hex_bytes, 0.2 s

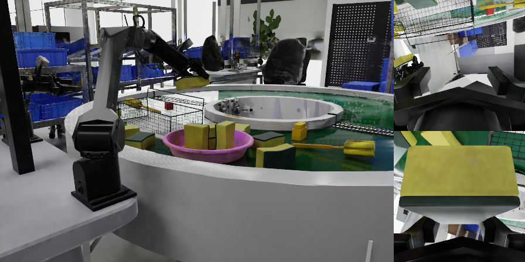R 12 119 1208, 76 58 30, -54 30 79, 50. L -459 151 1247, 83 11 54, -52 -17 84, 85. Camera 327, 0 25 97, 100 0 0

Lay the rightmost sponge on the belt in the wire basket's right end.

889A077AD7BA7E671093E800800800800800800000
